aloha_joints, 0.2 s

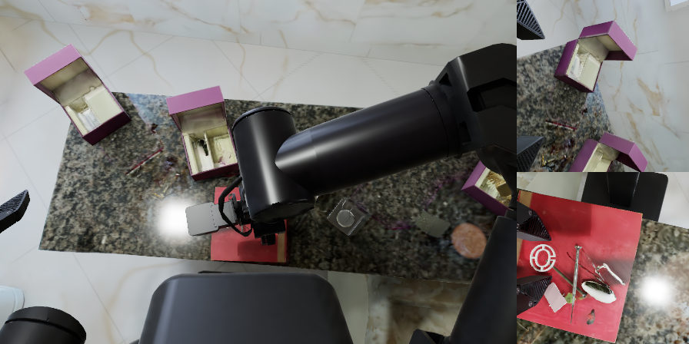R joints 64 -165 -74 -127 -104 69 -4, 241 -17 35, 0 0 -100, 96 26 0, 42. L joints 26 25 74 -152 9 73 -86, 271 432 184, 75 -33 -58, -41 -91 -2, 103. Camera 143 -13 742, 29 2 -96, 7 -100 0
[0.449, 0.439, 1.298, -2.660, 0.150, 1.269, -1.506, 1.00, 1.115, -2.877, -1.285, -2.216, -1.821, 1.199, -0.065, 0.40]

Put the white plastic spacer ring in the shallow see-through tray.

[0.449, 0.439, 1.298, -2.660, 0.150, 1.269, -1.506, 1.00, 1.124, -2.879, -1.278, -2.215, -1.815, 1.196, -0.069, 0.36]
